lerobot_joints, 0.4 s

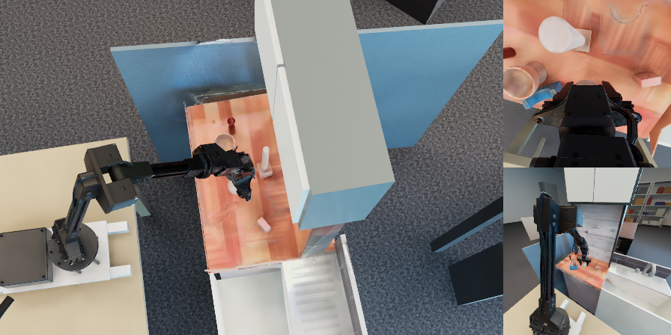R joints 17 24 19 2 43 -5, 324 102 51, 6 3 -100, 35 -94 -1, 40. Camera 306 -245 1272, 4 29 -95, 99 -14 0
{"j1.pos": 17.0, "j2.pos": 24.1, "j3.pos": 18.7, "j4.pos": 2.0, "j5.pos": 43.1, "j6.pos": -4.7, "grip.pos": 76}

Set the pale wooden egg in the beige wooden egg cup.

{"j1.pos": 25.6, "j2.pos": 20.9, "j3.pos": 12.4, "j4.pos": 1.0, "j5.pos": 55.3, "j6.pos": -2.4, "grip.pos": 56}
